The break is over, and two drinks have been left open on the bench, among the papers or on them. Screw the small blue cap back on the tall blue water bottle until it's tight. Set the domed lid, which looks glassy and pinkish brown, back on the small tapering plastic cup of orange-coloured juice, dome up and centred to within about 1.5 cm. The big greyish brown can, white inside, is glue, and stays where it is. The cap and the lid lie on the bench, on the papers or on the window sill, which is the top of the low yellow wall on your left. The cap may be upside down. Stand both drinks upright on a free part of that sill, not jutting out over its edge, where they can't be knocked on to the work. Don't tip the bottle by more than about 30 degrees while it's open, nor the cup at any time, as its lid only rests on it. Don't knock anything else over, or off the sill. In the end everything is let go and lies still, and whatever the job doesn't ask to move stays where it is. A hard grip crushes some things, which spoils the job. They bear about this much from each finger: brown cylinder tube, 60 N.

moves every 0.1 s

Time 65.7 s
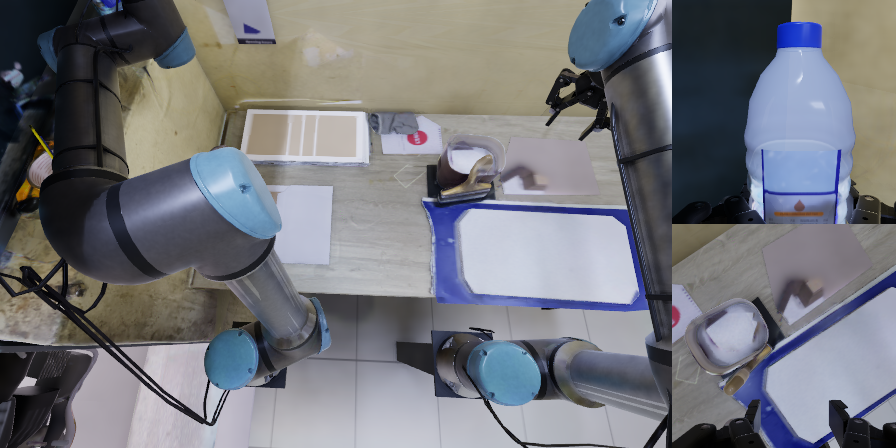C570 R610631346503600493580493440060 L369594426429534562565496576068

L500499500
L501498500
L501497500
L501497500
L501497500
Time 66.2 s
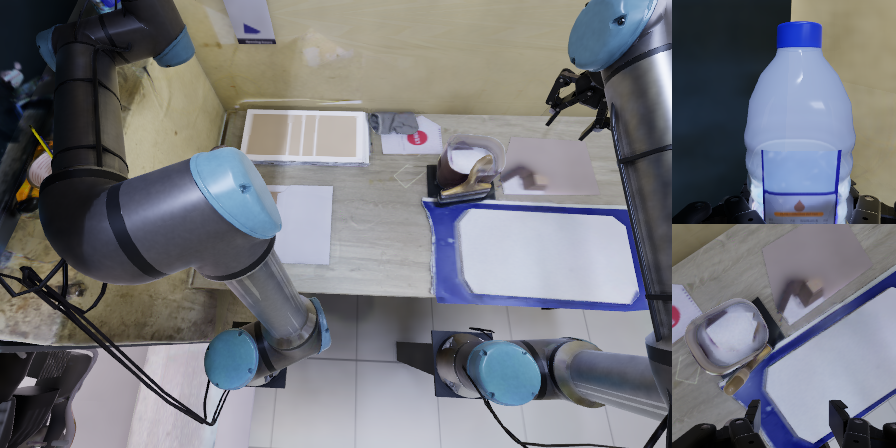C570 R610631346503600493580493440060 L369594426429535562565496576068

L501497500
L501497500
L501497500
L501497500
L501498500
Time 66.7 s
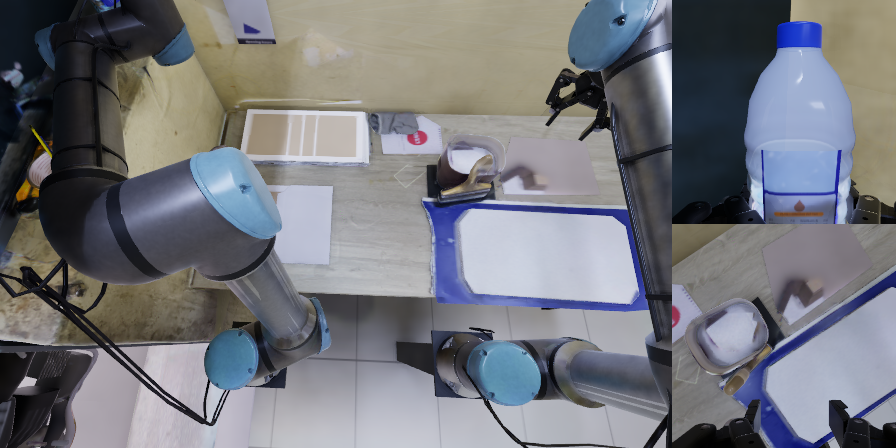C570 R610631346503600493580493440060 L369594426429535562565496576068

hold
L501499500501500500520
L500499499501500500520
L500500499501500500520
L500500499501500500520
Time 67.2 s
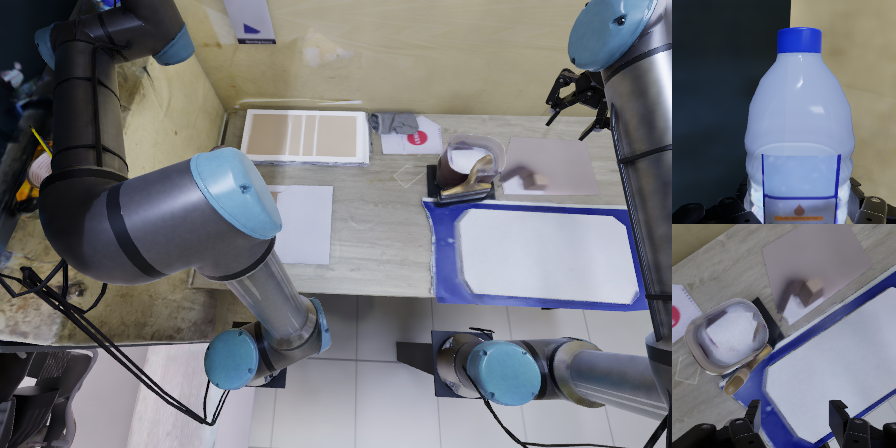C570 R610631346503600493580493440060 L369593426429534562565495576081

L500501500500500500514
L500503500
L500503501
L500502501
L500502501
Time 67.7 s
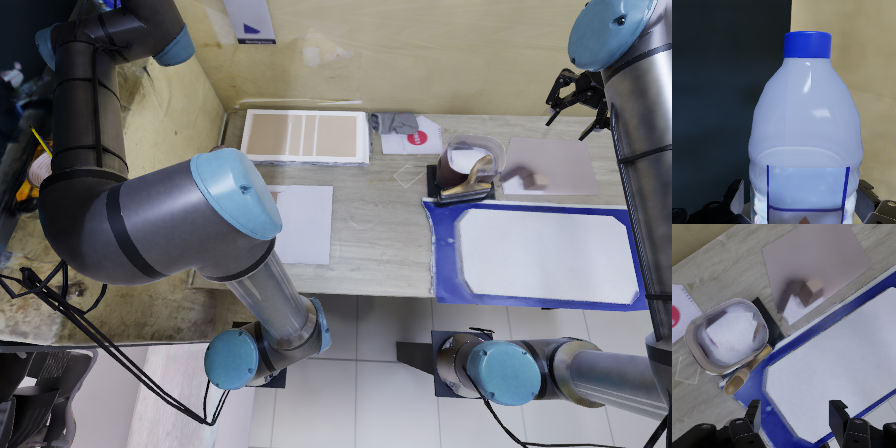C570 R610631346503600493580493440060 L369593426429534562565495576088

hold
hold
hold
hold
hold
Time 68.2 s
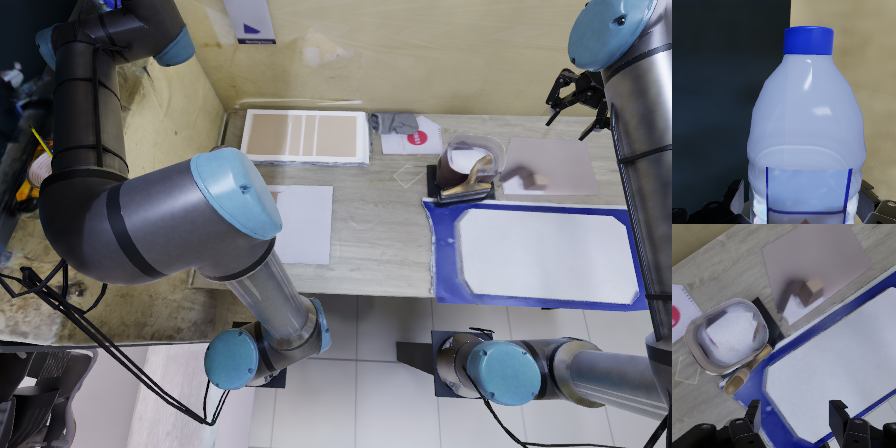C570 R610631346503600493580493440060 L369594426429534562565496576088

L509497492
L518494484
L533490471
L545486460
L555493451
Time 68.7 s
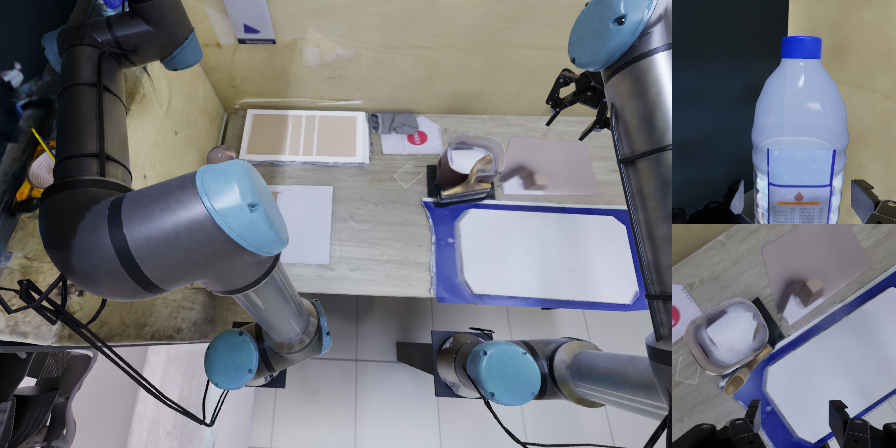C570 R610631346503600493580493440060 L376592421429534562565496576088

L561501445500499500500
L558526446499497499500
L553547448499496498500
L545568452498495498500
L540582456498494497500
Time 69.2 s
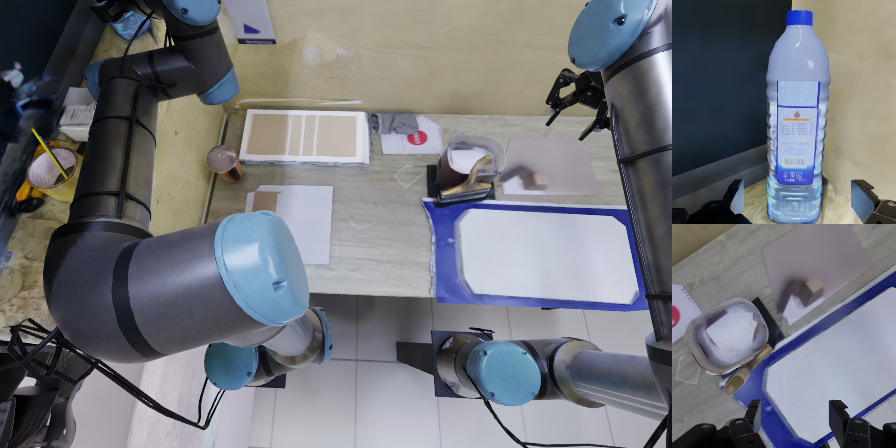C570 R610631346503600493580493440060 L392601406428536559562496578088

L536590458498494497500
L535595459498494497500
L534597460498493497500
L533597460497493497500
L533599460497493497500
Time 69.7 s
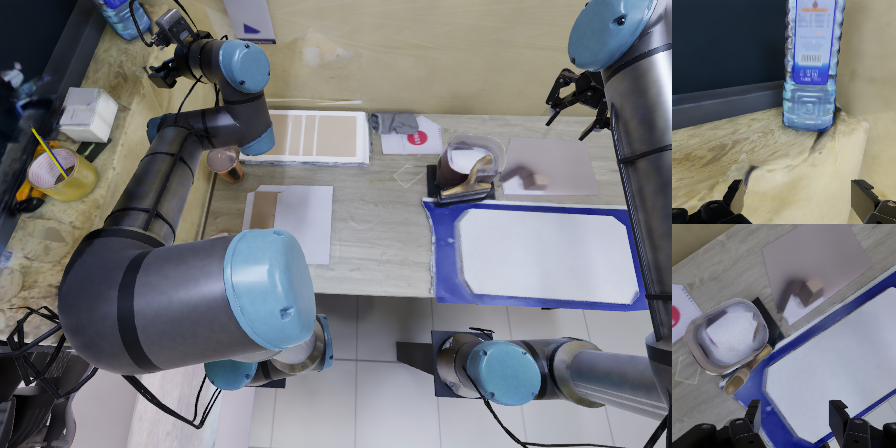C570 R610631346503600493580493440060 L403630394425540553557496582088

L532600461497493497500
L533600461497494497500
L533600461497494497500
L533599461497494497500
L532599461497493497500
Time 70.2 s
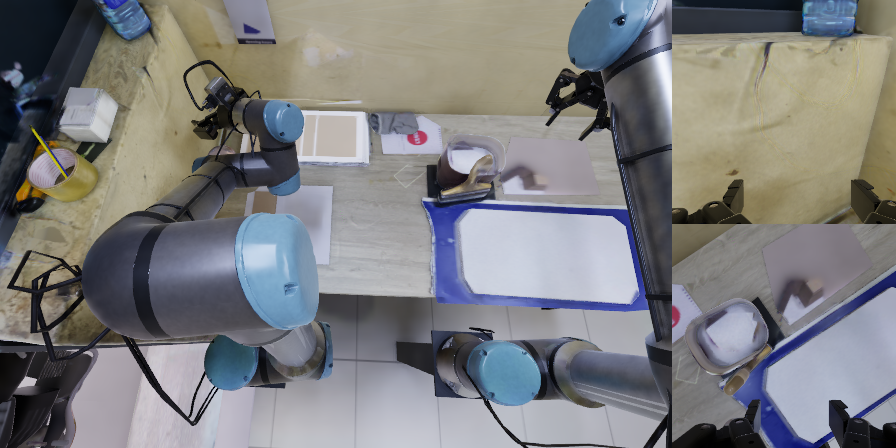C570 R610631346503600493580493440060 L412660383423544547551498586088

L532599461497493497500
L532599460497493497500
L532597461497493497500
L531594462497494497500
L527581467498495498500
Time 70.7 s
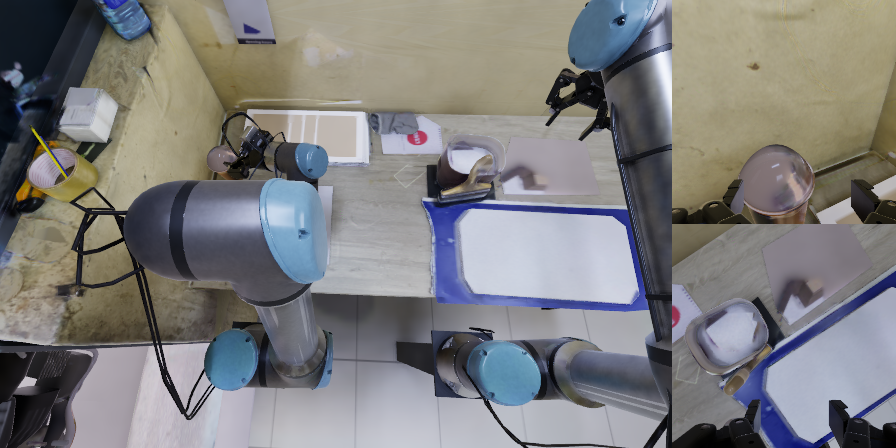C570 R610631346503600493580493440060 L422689372422548540545499589088

L522569472498496498500
L515548480499497499500
L509530487
L505516492
L502508496
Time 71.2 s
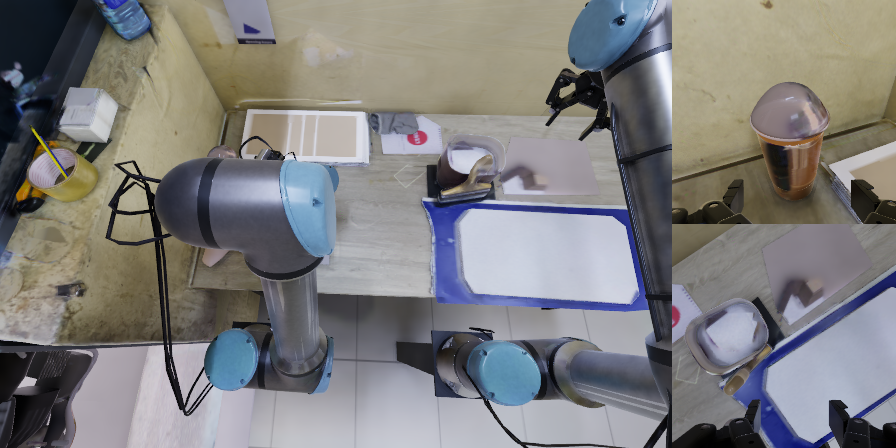C570 R610631346503600493580493440060 L427703367421549537543500590088

L501504497
L500501498
hold
hold
hold
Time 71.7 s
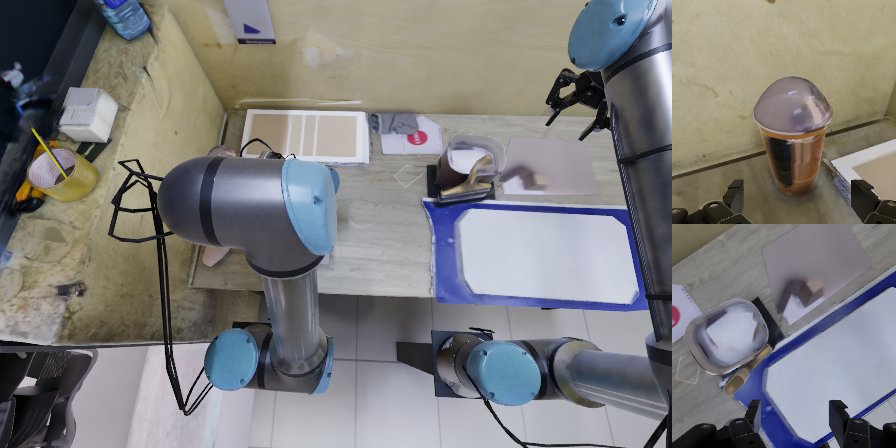C570 R610631346503600493580493440060 L427704366421549537542500591088

hold
L500498501
L500498501
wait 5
L492504504500500501500
L484508507501500502500
L474513512501500504500
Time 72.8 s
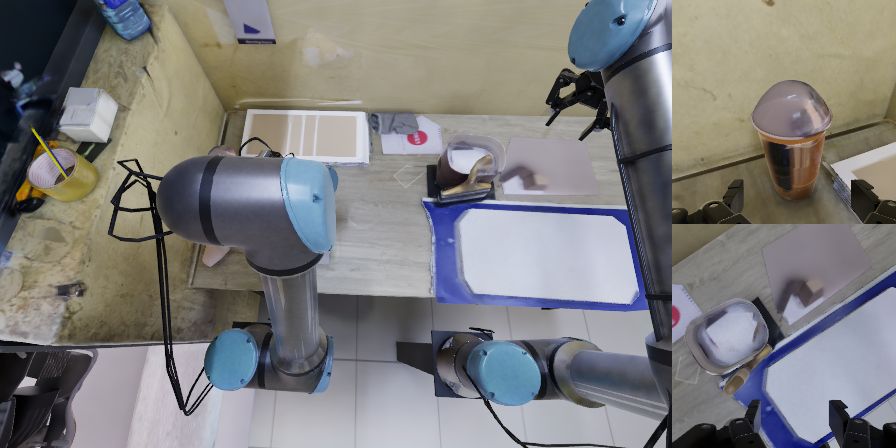C570 R610631346503600493580493440060 L425704367421549537542500591088

L466518515502500505500
L464519516502500505500
L463520516501500504500
L465520515
L466519514
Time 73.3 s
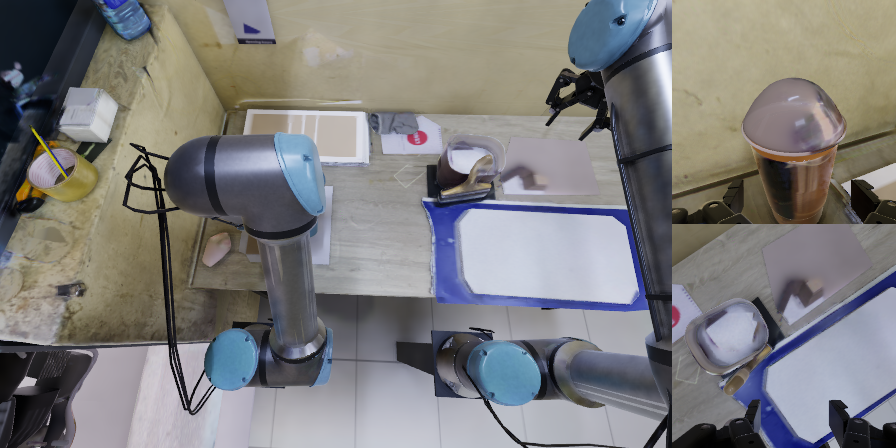C570 R610631346503600493580493440060 L415709372419545538542500591088

L469518513
L470517513
L478514509
L485510506
L492507503
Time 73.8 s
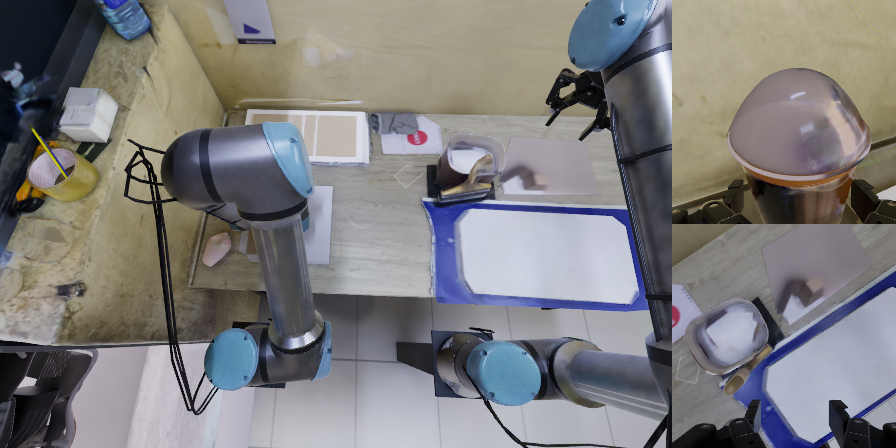C570 R610631346503600493580493440060 L407713376419544538542500591088

L496504501
L498503500
L500502500
hold
hold
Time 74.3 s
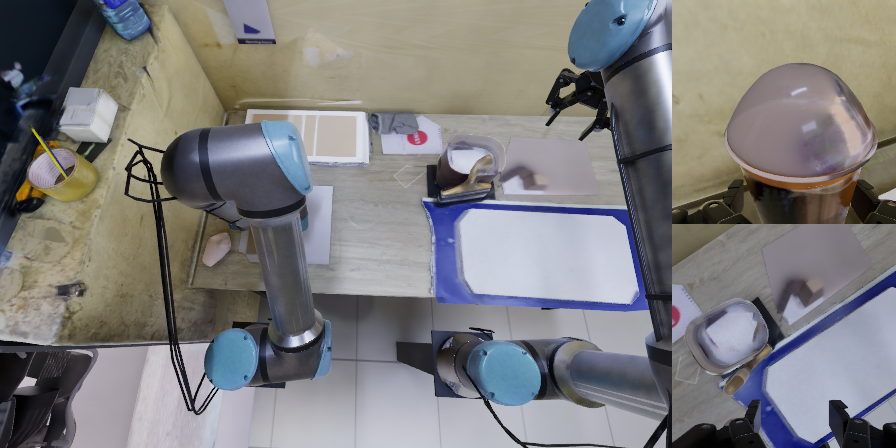C570 R610631346503600493580493440060 L406714376419544538542500591088

hold
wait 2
L501499499500500500460
L500499499500500500460
L500499499500500500460
hold
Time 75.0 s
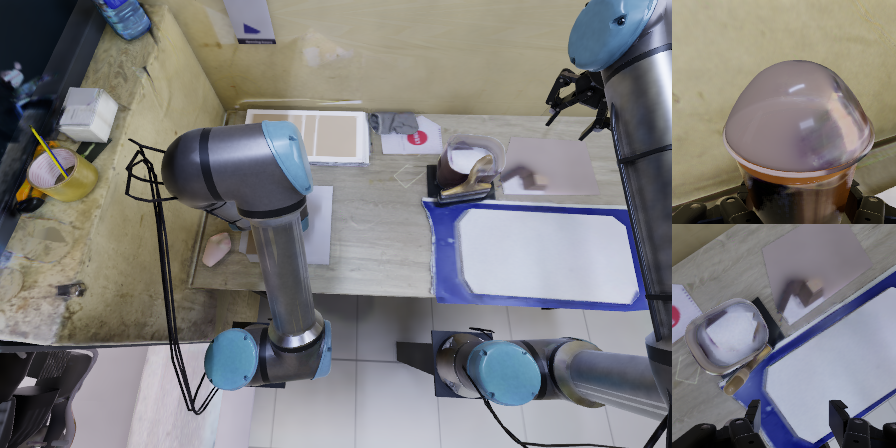C570 R610631346503600493580493440060 L407714376419544538542501591071

L499499500501500500460
L499499500501500500460
L499499501501500500460
L500500501500500500460
L499500500
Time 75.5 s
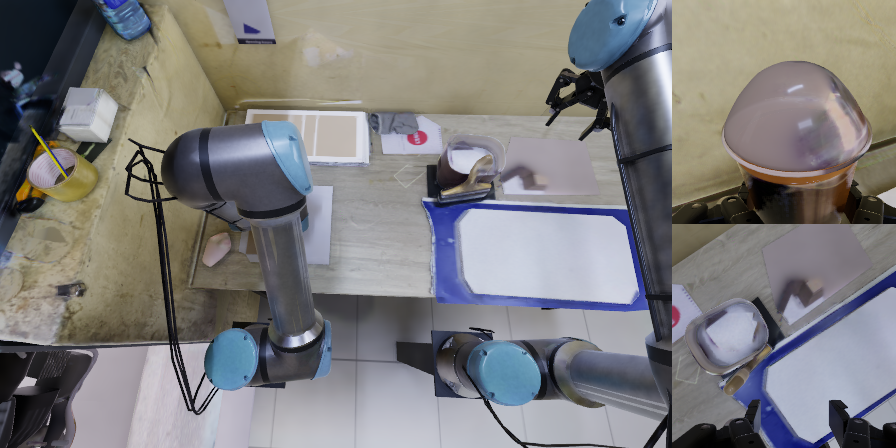C570 R610631346503600493580493440060 L406714376419544538542500591071

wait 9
L502489501
L504479501
L506459501
L508442501500499500490
L509426501500498500490
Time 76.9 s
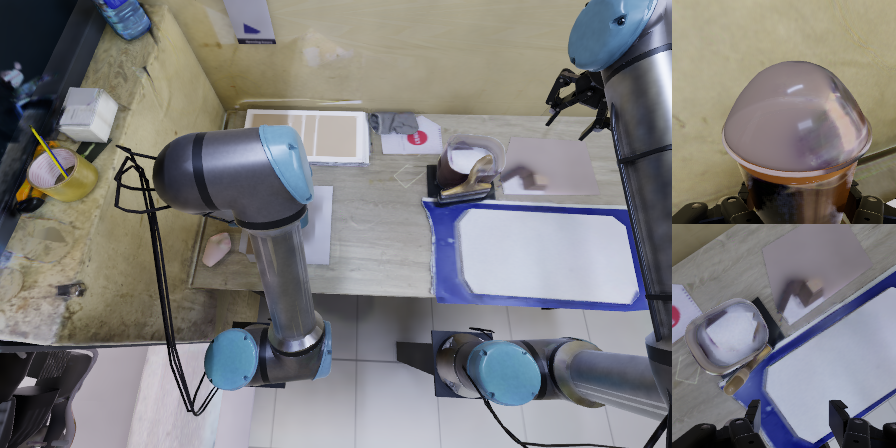C570 R610631346503600493580493440060 L407705376419544538542500591071

L510414502500497500490
L510406504500496500490
L509401506500495500490
L509399507500495500490
L508398508500494500490
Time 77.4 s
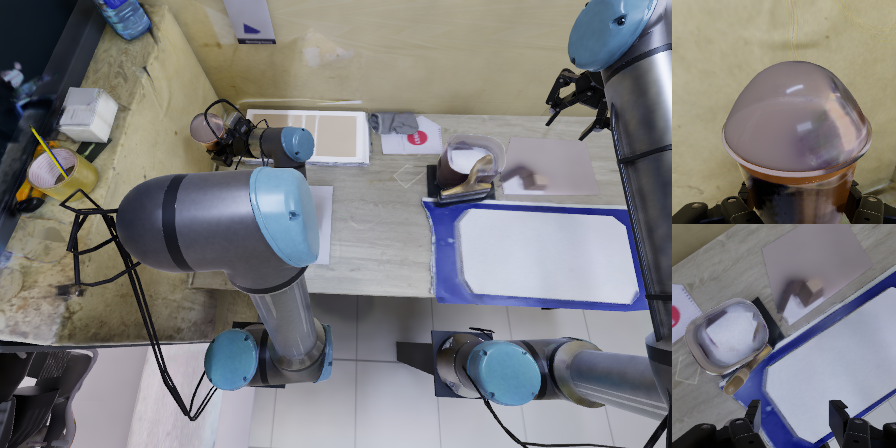C570 R610631346503600493580493440060 L410678378417544534538500592071

L508397508500494500490
L508396508500494500490
L508396508500494500490
L508396508500494500490
L505397509500494500490
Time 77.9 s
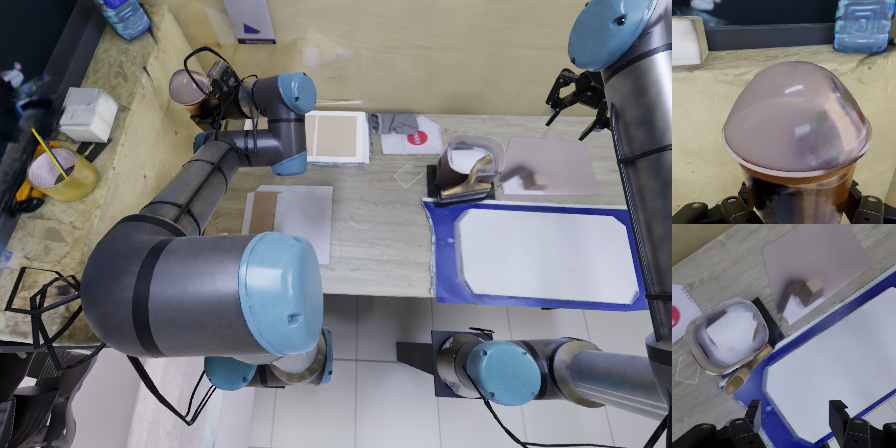C570 R610631346503600493580493440060 L412647381415545529532500595071

L503398509500494501490
L493403510501493501490
L483408512501493501490
L467422513500493500490
L453434514500493500490
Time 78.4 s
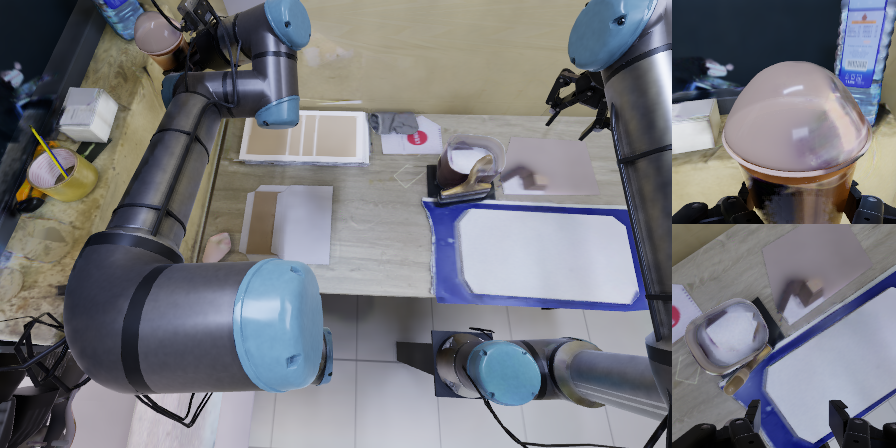C570 R610631346503600493580493440060 L409619385413544523526500597071

L442453514500494500490
L435469515500495500490
L431484515500496500490
L429493514500496500490
L428499514500496500490
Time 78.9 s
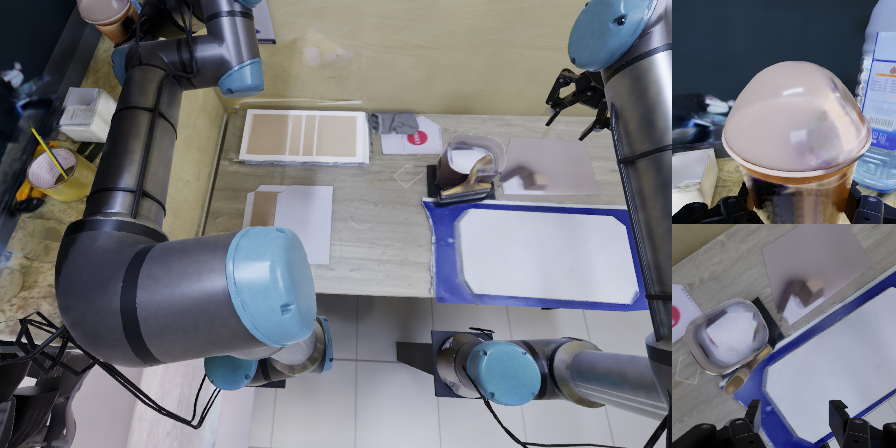C570 R610631346503600493580493440060 L390609389412544519521500598071

L428502513499496500490
L435511512499497500490
L441518511499497500490
L457526508
L470532506
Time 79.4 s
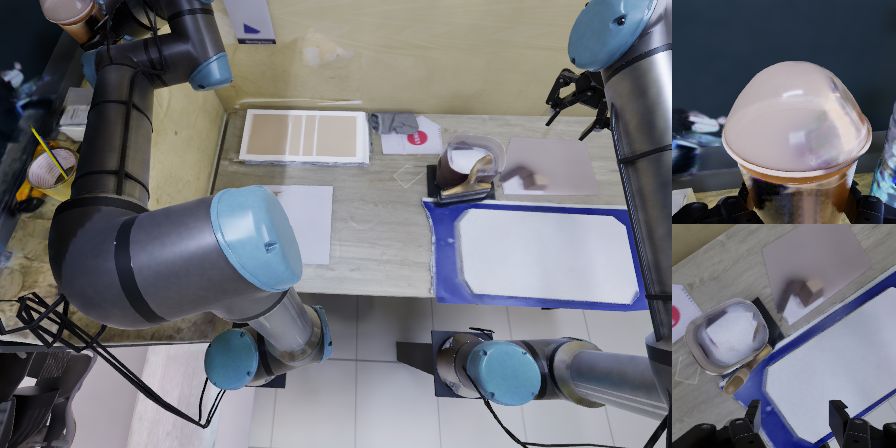C570 R610631346503600493580493440060 L372612392412544516517500598071

L482527504
L490522502
L495514502
L498509501
L499506501
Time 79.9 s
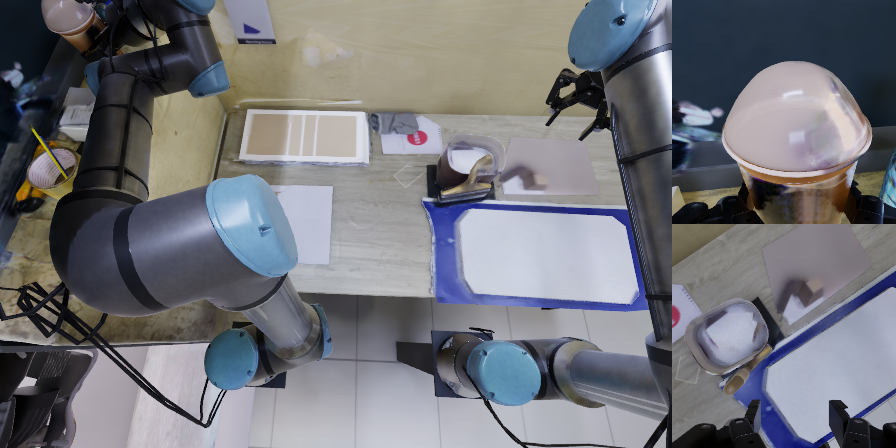C570 R610631346503600493580493440060 L369617393411544515517500599071

L499505501
L499504501
L500503501
hold
hold
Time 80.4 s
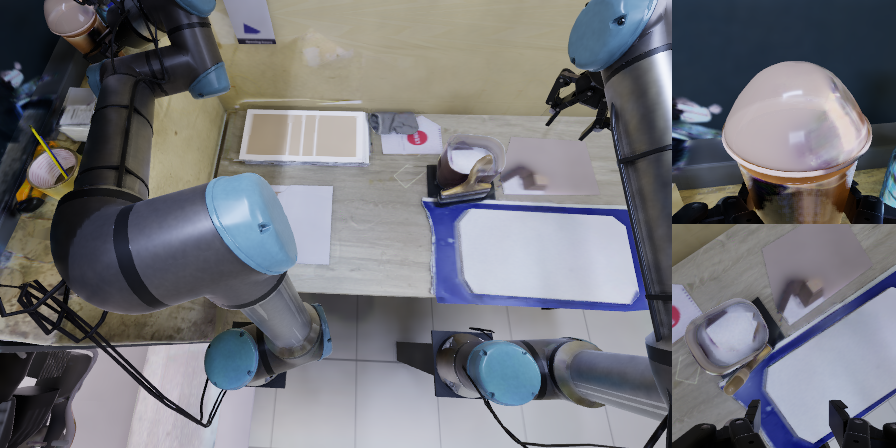C570 R610631346503600493580493440060 L369618393412544515517501599071

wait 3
L500500499
L500501499
L500502499
hold
L500502500
hold
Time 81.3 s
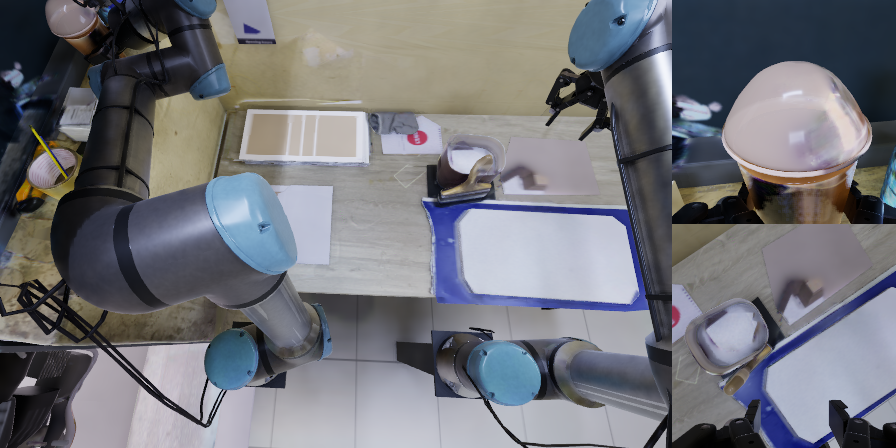C570 R610631346503600493580493440060 L369619393412544515517501599071

L500502500
L500502500
L500503500
L500504500
L500504500
L500504500
L500504500
